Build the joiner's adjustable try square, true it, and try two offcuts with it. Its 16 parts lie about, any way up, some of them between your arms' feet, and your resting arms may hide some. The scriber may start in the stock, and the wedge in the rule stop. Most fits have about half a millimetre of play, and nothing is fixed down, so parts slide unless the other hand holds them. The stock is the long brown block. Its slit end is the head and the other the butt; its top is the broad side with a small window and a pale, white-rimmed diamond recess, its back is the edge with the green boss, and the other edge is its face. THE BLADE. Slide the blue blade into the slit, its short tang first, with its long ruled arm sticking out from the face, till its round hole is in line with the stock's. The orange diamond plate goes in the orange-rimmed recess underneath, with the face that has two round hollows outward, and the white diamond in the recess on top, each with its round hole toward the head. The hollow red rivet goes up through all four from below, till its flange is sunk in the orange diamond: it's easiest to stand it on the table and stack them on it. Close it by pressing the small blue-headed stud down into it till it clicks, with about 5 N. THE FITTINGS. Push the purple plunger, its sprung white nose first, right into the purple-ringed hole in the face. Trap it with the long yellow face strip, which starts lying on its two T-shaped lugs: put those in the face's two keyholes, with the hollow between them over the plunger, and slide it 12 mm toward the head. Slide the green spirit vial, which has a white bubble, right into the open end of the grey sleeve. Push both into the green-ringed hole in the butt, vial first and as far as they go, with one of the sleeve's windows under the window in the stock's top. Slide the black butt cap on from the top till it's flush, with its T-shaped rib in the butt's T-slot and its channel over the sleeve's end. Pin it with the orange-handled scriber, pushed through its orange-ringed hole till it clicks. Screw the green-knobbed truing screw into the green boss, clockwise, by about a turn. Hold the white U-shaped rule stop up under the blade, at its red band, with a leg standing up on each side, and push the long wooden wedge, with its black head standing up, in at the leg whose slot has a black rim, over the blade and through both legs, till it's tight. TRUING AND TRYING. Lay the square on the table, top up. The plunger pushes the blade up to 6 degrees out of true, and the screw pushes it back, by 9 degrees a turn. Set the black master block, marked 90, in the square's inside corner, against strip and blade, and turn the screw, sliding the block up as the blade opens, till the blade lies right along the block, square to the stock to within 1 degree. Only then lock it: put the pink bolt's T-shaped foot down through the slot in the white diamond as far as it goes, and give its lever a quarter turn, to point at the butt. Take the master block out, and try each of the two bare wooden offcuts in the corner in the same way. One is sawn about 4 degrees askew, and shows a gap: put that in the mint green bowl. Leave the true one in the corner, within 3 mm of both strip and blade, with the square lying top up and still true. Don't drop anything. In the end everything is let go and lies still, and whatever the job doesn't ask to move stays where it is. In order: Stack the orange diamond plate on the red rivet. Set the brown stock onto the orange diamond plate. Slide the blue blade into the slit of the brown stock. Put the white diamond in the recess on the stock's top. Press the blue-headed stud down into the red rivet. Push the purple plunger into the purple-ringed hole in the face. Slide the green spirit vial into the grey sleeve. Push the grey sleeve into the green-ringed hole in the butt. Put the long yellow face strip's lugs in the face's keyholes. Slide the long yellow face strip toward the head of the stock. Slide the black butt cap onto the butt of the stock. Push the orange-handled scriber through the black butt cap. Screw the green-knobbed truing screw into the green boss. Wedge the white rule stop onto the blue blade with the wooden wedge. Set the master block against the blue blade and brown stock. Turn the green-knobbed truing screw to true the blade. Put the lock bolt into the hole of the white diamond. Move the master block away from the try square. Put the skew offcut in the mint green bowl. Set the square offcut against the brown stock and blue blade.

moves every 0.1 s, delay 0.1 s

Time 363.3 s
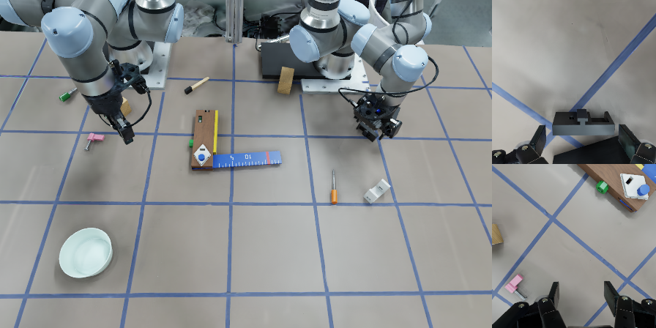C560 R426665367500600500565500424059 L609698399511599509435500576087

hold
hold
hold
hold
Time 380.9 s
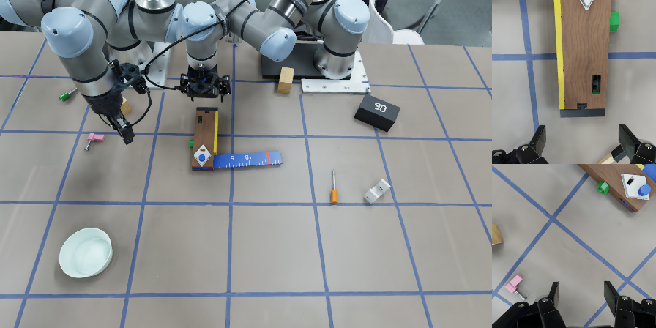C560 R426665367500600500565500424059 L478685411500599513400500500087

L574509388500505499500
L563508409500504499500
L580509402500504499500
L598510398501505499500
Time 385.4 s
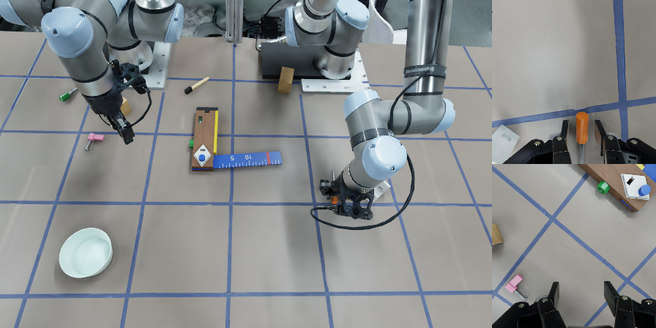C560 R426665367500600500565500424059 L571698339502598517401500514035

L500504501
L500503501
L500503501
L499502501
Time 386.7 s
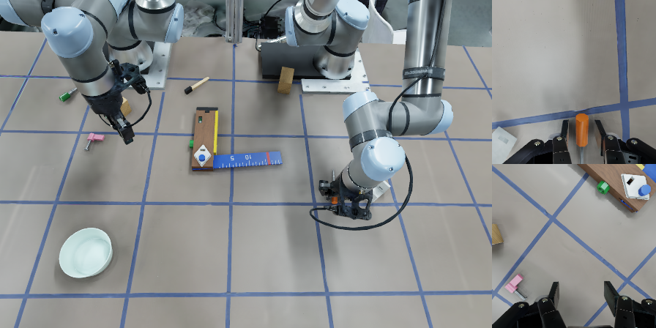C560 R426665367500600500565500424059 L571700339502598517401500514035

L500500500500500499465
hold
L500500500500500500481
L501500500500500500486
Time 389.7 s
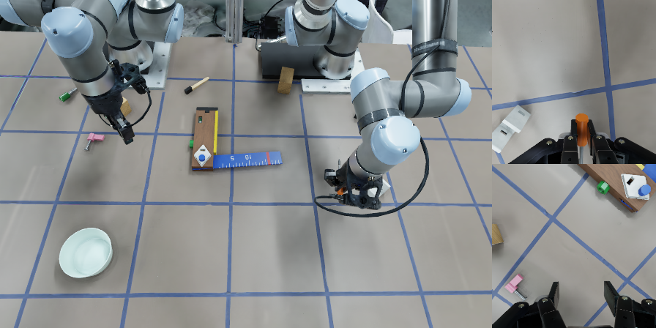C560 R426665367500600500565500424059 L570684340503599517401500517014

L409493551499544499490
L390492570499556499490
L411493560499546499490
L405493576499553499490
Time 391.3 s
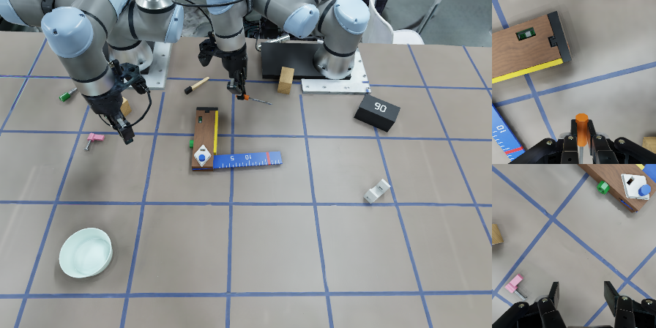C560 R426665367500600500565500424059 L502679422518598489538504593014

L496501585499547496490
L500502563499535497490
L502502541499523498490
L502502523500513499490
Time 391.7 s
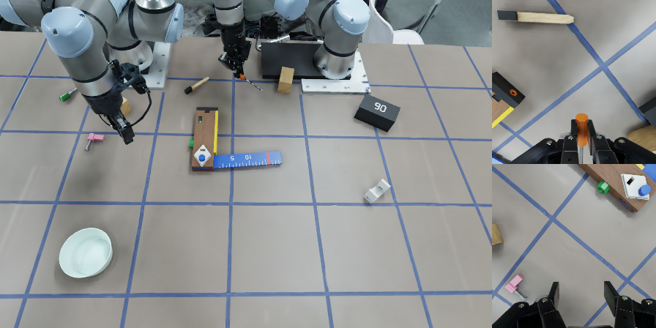C560 R426665367500600500565500424059 L501679439515597482566503575014

L502501512500507499490
L501501506500503499490
L501501503
L501501502
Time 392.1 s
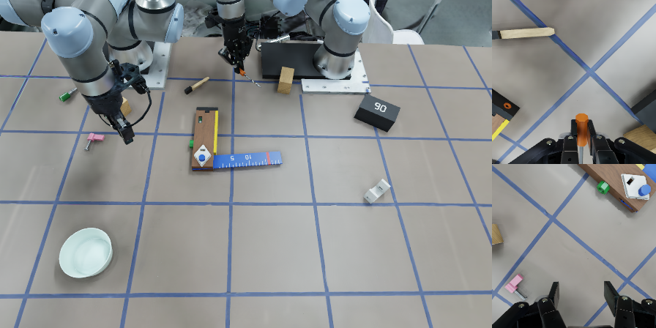C560 R426665367500600500565500424059 L501679444514597480572503569014

hold
hold
L498503500500502500490
L490508499501509500490
L479515498501518500490
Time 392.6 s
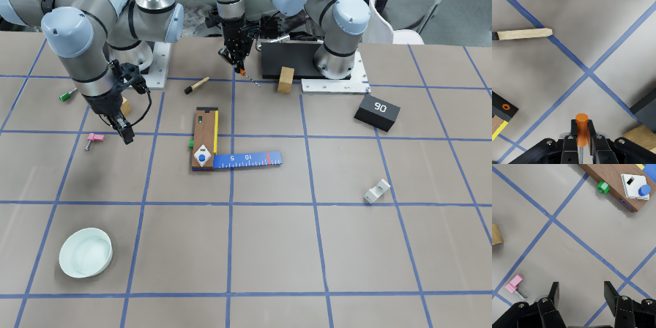C560 R426665367500600500565500424059 L501679444515597480573503568014

L466523498501529500490
L456531499501538500490
L448536500500545499490
L446540502500548499490
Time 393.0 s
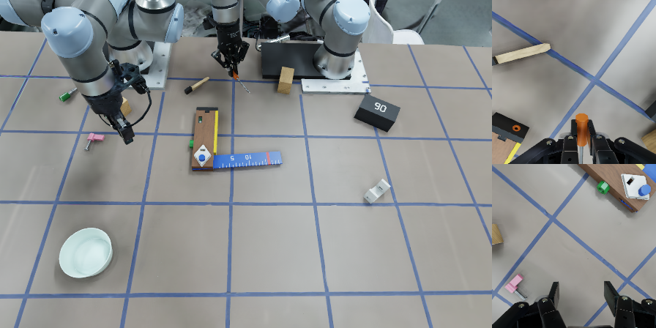C560 R426665367500600500565500424059 L495685444511597479586502551014

L449540504499547498490
L455537505499541499490
L466529505499532499490
L477519503499521499490
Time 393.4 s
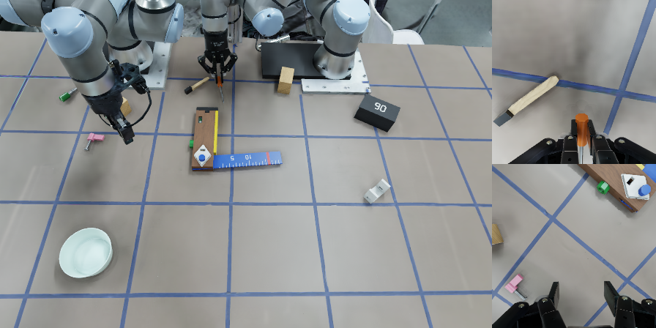C560 R426665367500600500565500424059 L483694445504597476599500516014

L486511502499512500490
L492505501499506500490
L495502500500503500490
L497500499
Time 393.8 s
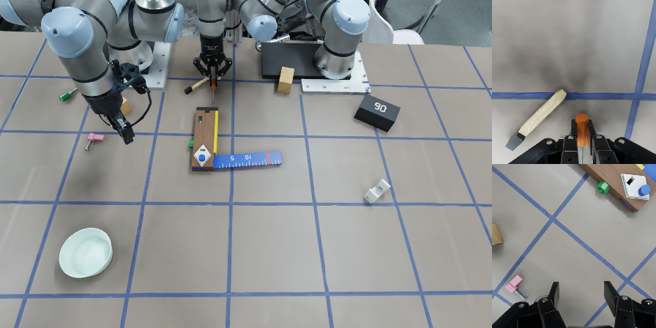C560 R426665367500600500565500424059 L479698446501597475600500502014

L498499499
L498499499
hold
hold
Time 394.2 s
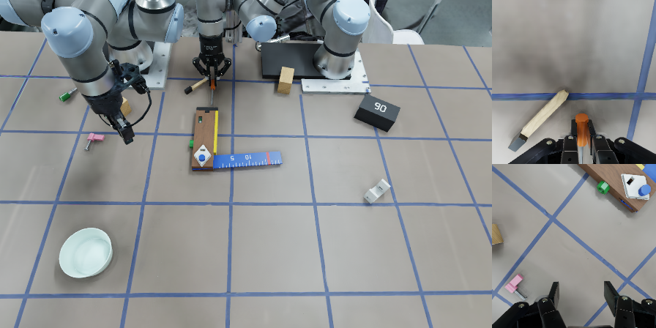C560 R426665367500600500565500424059 L478698446501597475600500501014

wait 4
R512505501500495500500
R542519507502480499500
R583537520505461498500
R620556540508442497500
R604549537507450497500
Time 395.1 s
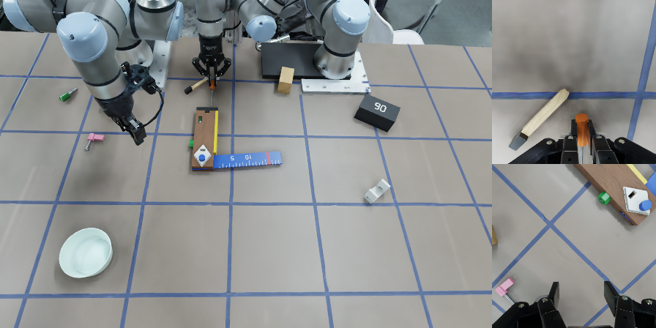C560 R438671369500600502579501439059 L478698445501597475600500501014

R614555554508443497500
R582541544506459497500
R583543553506457497500
R568537549505463498500
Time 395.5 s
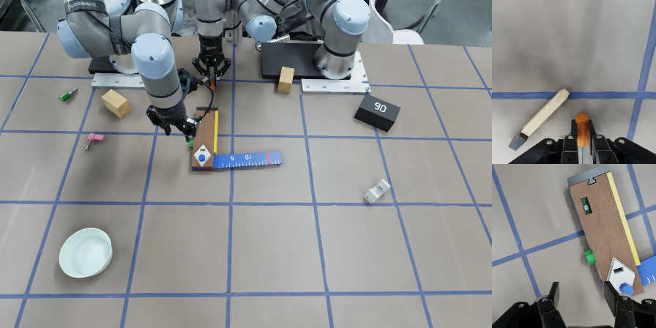C560 R461681379501600508596501473059 L478698445501597475600500501014

R550527538504473499500
R532518526503482499500
R517510515502490500500
R508505508501495500500
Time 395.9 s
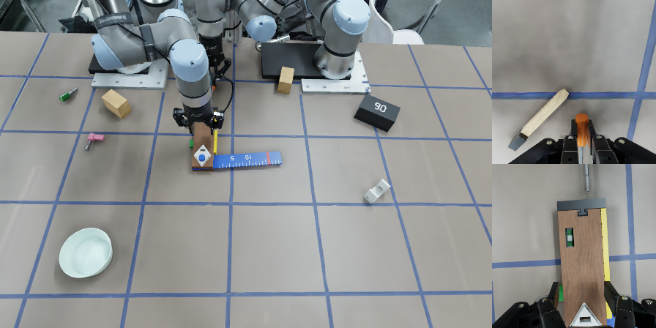C560 R474688388500599512600501498059 L478698445501597475600500501014

R504503504
R502501502
hold
hold
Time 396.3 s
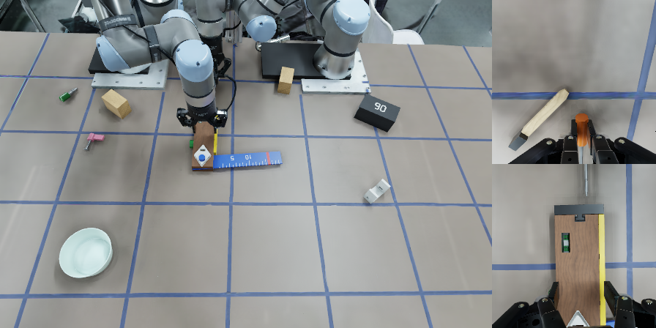C560 R476689389499599512600501501059 L478698445501597475600500501014

hold
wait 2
R499503499500500500528
R499506499500500500528
R499509499500500500528
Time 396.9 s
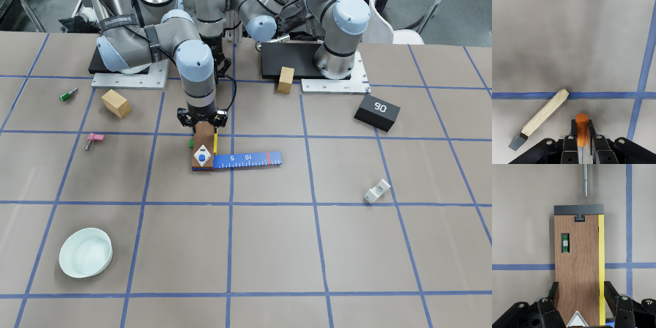C560 R476689389499599512600501501059 L478698445501597475600500501014

R500511499500500500528
R500509500500500500514
R500509500
R500508500
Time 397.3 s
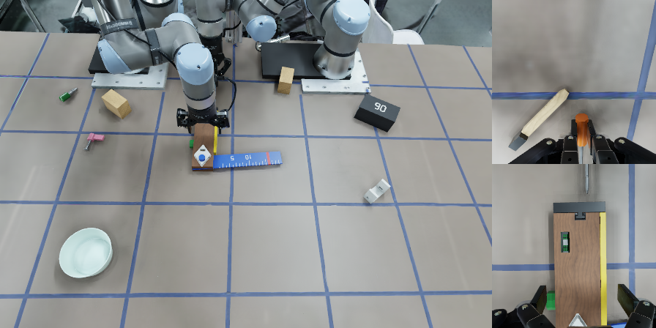C560 R476692389499599512600501501087 L478698445501597475600500501014

R500508500
R500508500
R500507500
R500507500
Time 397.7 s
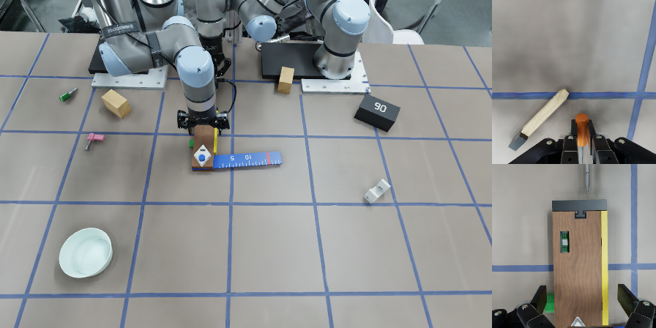C560 R476693389499599512600501501087 L478698445501597475600500501014

R500506500
R500506500
R500505501
R499505501
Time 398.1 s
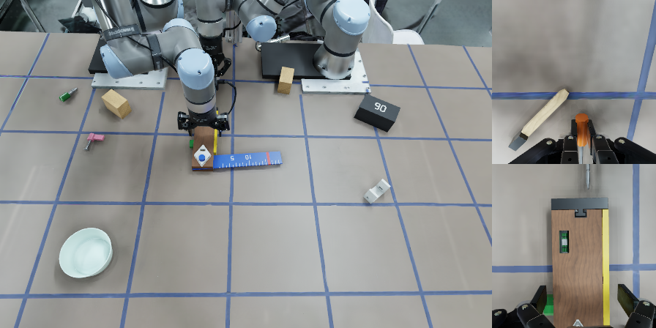C560 R476695389499599512600501501087 L478698445501597475600500501014

R499505501
R500505501
R500504501
R500504500
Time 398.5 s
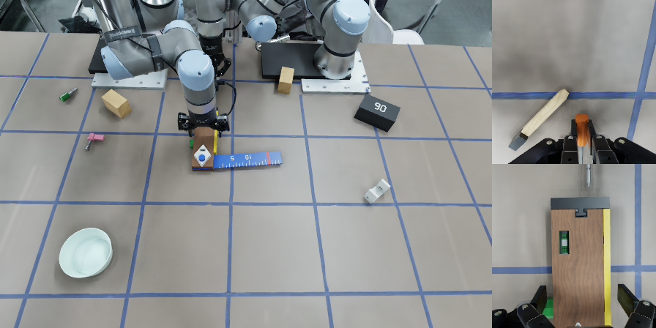C560 R476696389499599512600501501087 L478698445501597475600500501014

R500504500
R500504500
R500504501
R500504501
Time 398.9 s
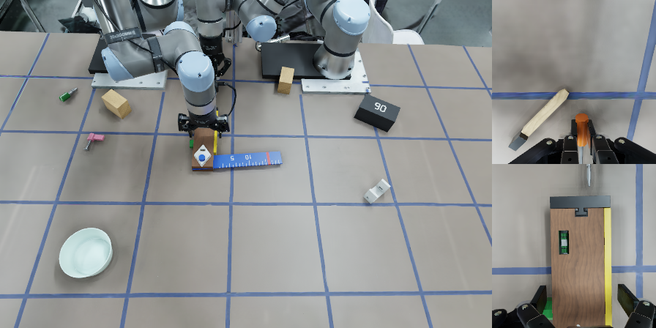C560 R476697389499599512600501501087 L478698445501597475600500501014

R500505501
R500504501
R500503501
hold
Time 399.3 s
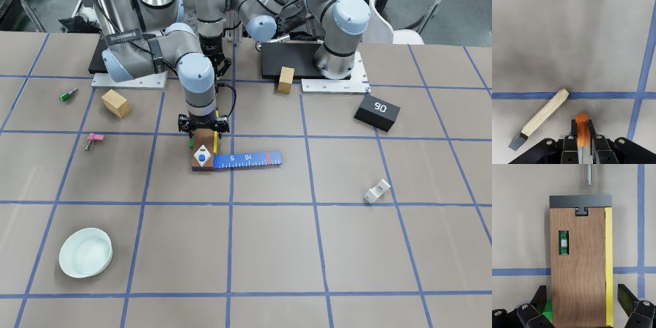C560 R476698389499599512600501501087 L478698445501597475600500501014

hold
hold
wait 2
R500499500500500500460
R500499500500500500460
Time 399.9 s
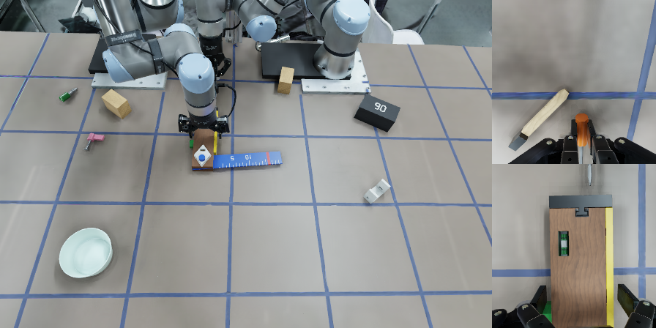C560 R476698390499599512600501501087 L478698445501597475600500501014

R500499499500500500460
hold
R500499499500500500460
R500500499500500500460
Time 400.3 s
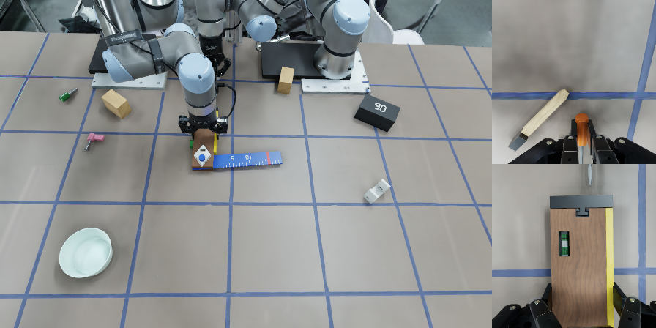C560 R476698390499599512600501501070 L478698445501597475600500501014

R500500499500500500460
R500500499500500499460
hold
hold
hold
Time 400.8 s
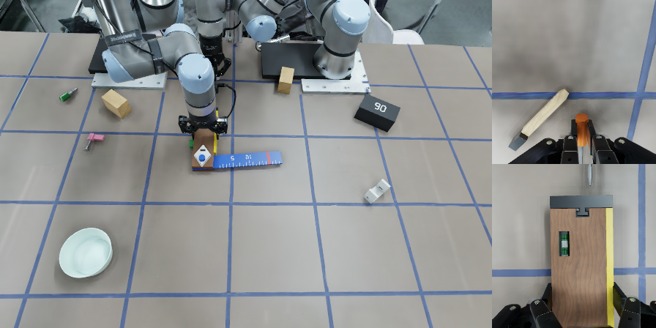C560 R476698389500599512600500501070 L478698445501597475600500501014

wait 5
L501500497
L501500493
L501500490
L502500488499500499490
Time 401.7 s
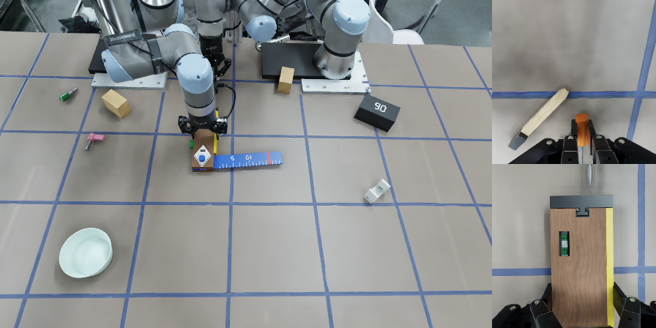C560 R476698389500599512600500501070 L478698445501597475600500501014

L501501486
L501501486
L501501485
L501500485
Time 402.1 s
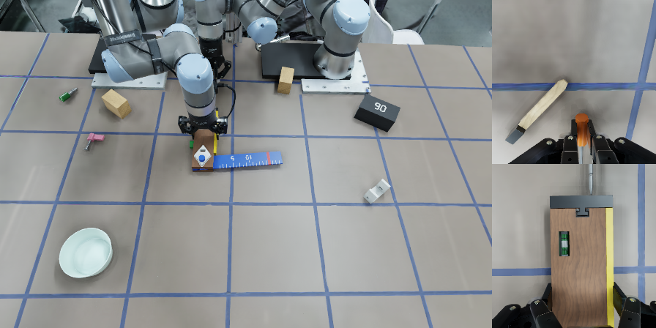C560 R476698389500599512600500501070 L479698442501597474600499501014

L501500485
L500500485
L500500485
L500501485
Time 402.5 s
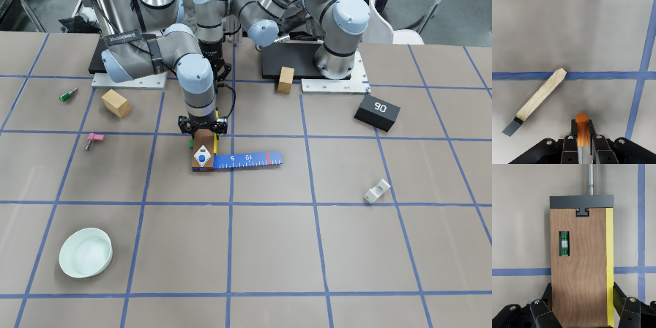C560 R476698389500599512600500501070 L479698438502597474600499501014

L500501485
L500501485
L500500485
L500500485
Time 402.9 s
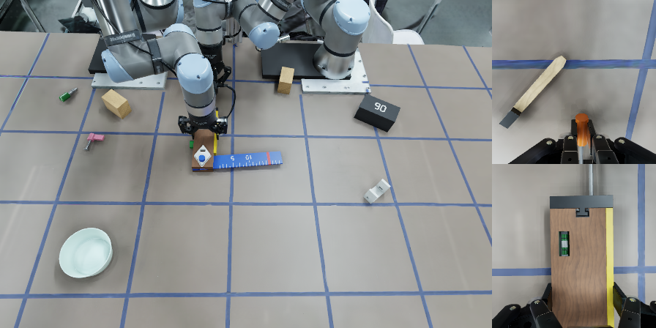C560 R476698389500599512600500501070 L479698435502597474600499501014

L500500485
L500500485
L500500486
L500500486
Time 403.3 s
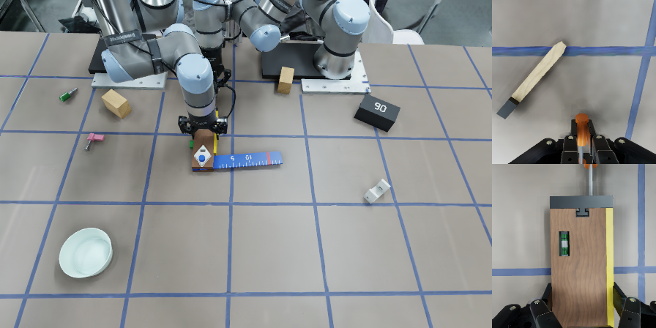C560 R476698389500599512600500501070 L479698431502597474600499501014

L500501489
L500501489
L500501490
L501500491
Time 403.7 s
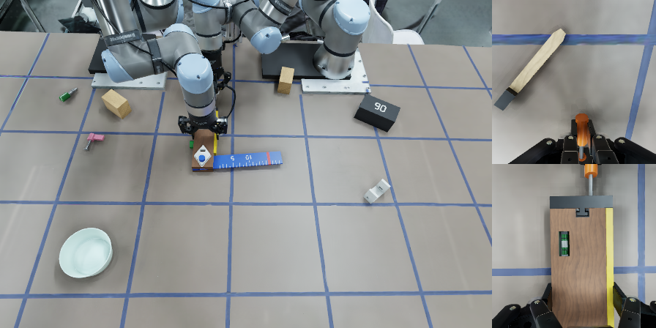C560 R476698389500599512600500501070 L479698429502597474600499501014

L501500491
L501500491
L500500492
L500501492
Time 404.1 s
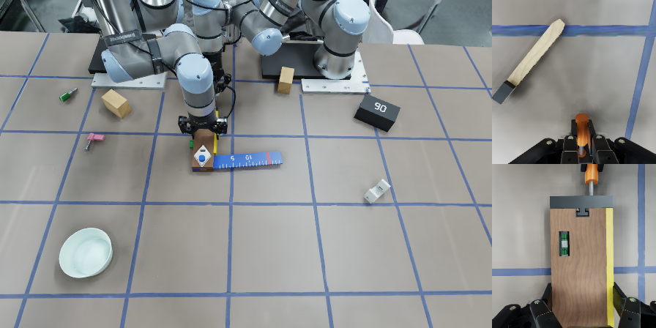C560 R476698389500599512600500501070 L479698426502597474600499501014

L500500493
L500500493
L500500494
L500500494
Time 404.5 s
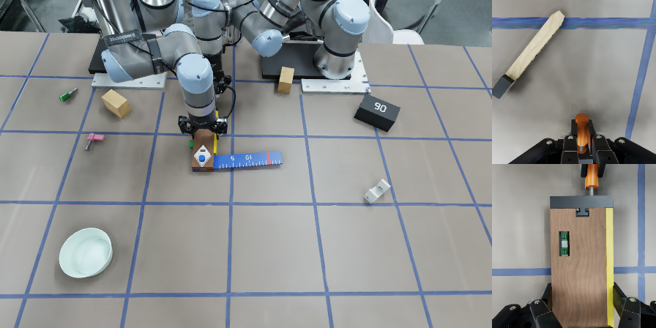C560 R476698389500599512600500501070 L479698425502597474600499501014

L500501495
L500501495
L500501496
L500500496
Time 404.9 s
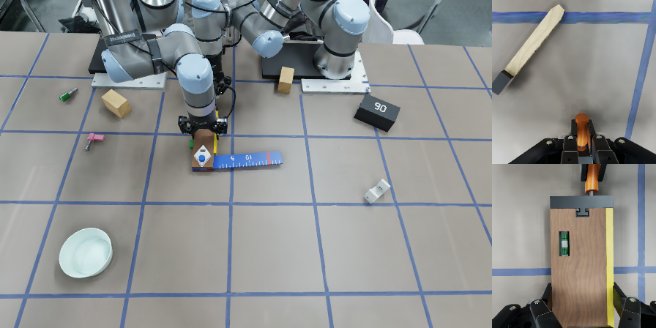C560 R476698389500599512600500501070 L479698424502597474600499501014

L500500496
L500500496
L500500496
L500501495
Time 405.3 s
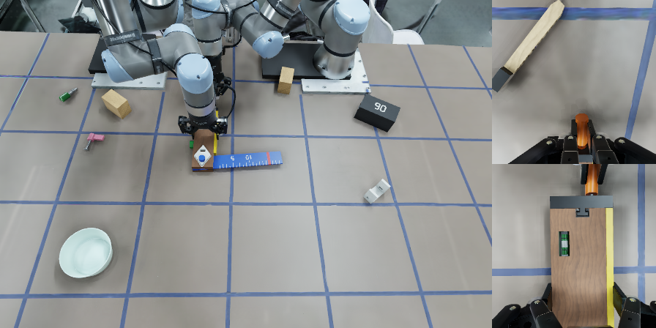C560 R476698389500599512600500501070 L479698423501597474600499501014

L500501495
L500501495
L500500496
L500500498
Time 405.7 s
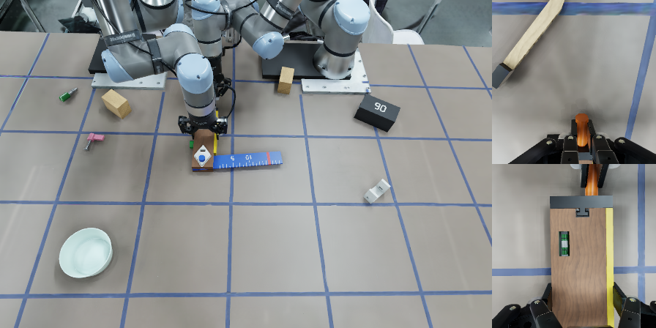C560 R476698389500599512600500501070 L479698422502597474600499501014

hold
hold
hold
L500500499
L500500498
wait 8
L500500499500500500520
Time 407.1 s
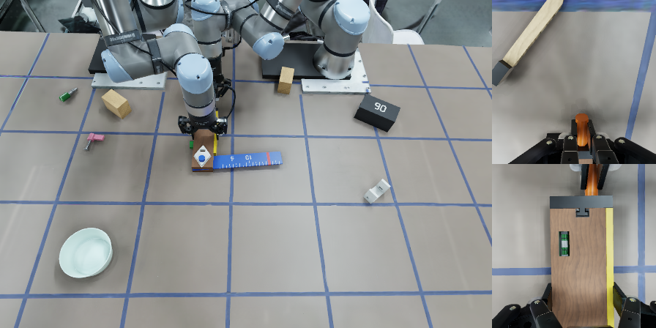C560 R476698389500599512600500501070 L479698421501597474600499501014

L500500499500500500520
L500500499500500500520
L500500500500500500520
L500488500500500500510
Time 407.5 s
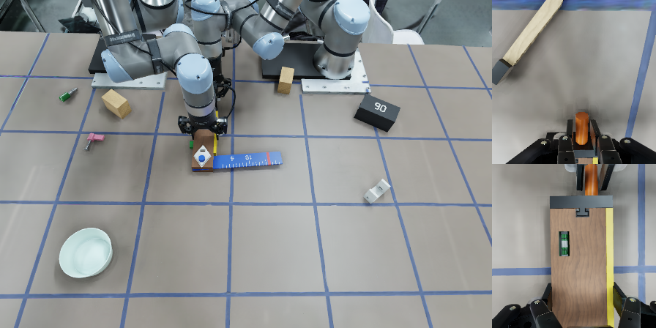C560 R476698389500599512600500501070 L479698421501597474600499501035

L500476501
L508467506500500500540
L515462511500500500540
L522462515500500500540
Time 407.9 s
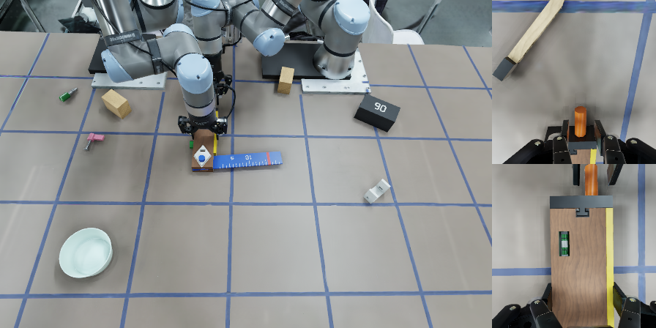C560 R476698389500599512600500501070 L480692421501597474600499501035

L527463519500500500540
L522472516500500500537
L516481512500500500522
L509489508500500500513
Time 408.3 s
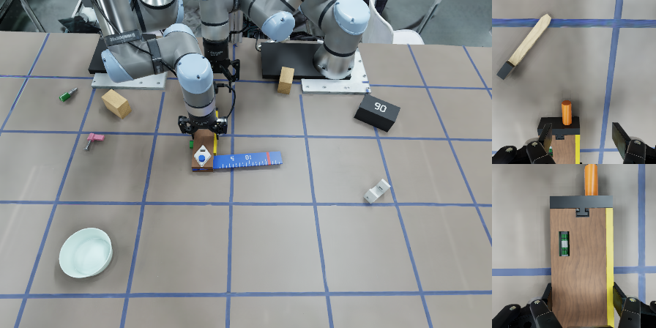C560 R476698389500599512600500501070 L485684425501597474600499501075

L505495504500500500513
L503498503
L502499502
hold
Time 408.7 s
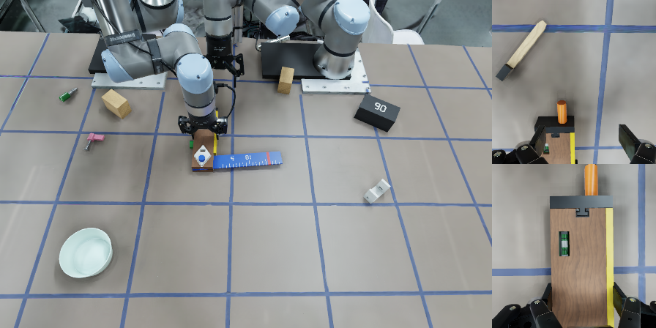C560 R476698389500599512600500501070 L486683426501597474600499501087

hold
hold
hold
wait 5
R500500501500501501517
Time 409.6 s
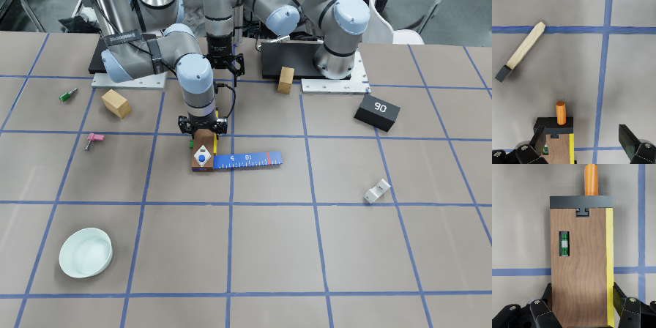C560 R476698389500599512600500501070 L487683426502597474600499501087

R500500501500501501517
R500500501500501501517
R500500500500500500517
R500487499500500500513
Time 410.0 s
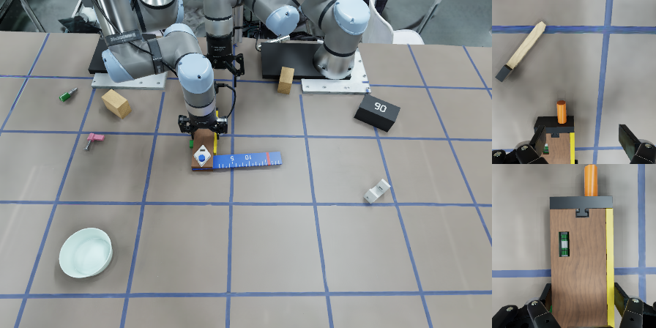C560 R476698390500599512600500501081 L486683426501597474600499501087

R500475499
R501457499
R501444499
R501453499
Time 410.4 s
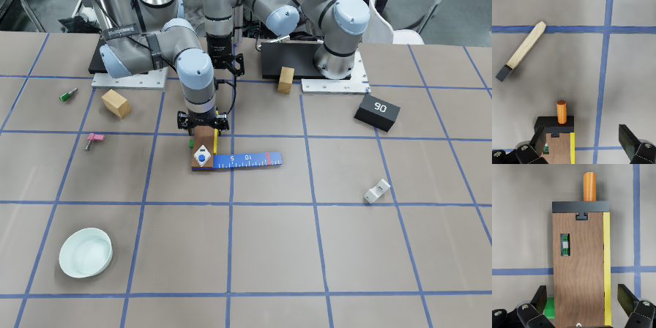C560 R475692390499599513600501501087 L486683426501597474600499501087

R501466499
R501480499
R500489499
R500494499
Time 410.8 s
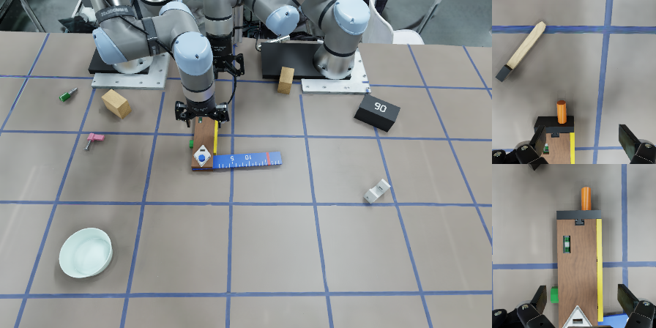C560 R476684390499599513600501501087 L486683426501597474600499501087

R500497499
R501498499
hold
hold
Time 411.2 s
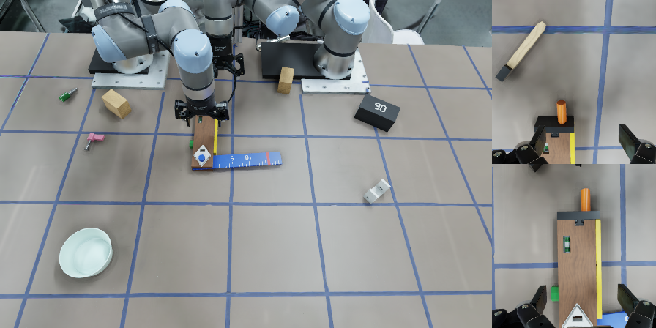C560 R476683390499599512600500501087 L486683426501597474600499501087

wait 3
R497501499
R488501495
R474501488499502500500
R456502481499504500500
R437502476499505499500
R419502472499507499500
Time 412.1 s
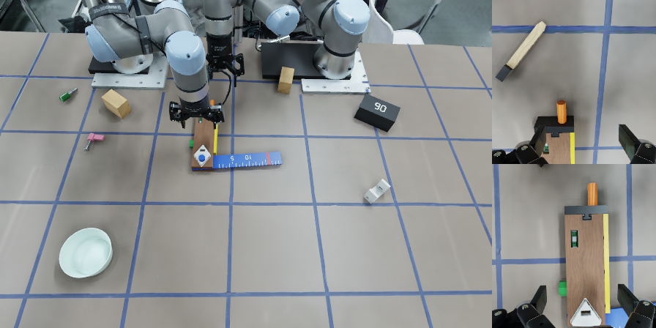C560 R471683387500599512600500499087 L486683426501597474600499501087

R402503473499508499500
R388503476498510499500
R376504483498511499500
R367505493498512500500
